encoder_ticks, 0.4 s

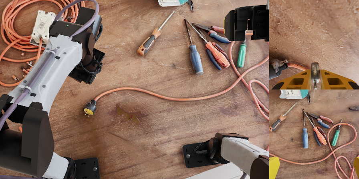R joints -13 77 98 -84 -5 -10, 274 -279 313, 47 -1 -88, -3 -100 -1, 94. L joints -22 101 72 -64 1 -77, 280 118 75, -5 2 -100, 82 -57 -5, 9. Camera 47 15 814, 22 -3 -97, -13 -99 0
1896,2925,3164,1094,1987,1935,94,1800,3199,2864,1321,2056,1177,9

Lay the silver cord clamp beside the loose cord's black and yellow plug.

1896,2925,3164,1094,1987,1935,94,1843,3108,2700,1415,2055,1223,3
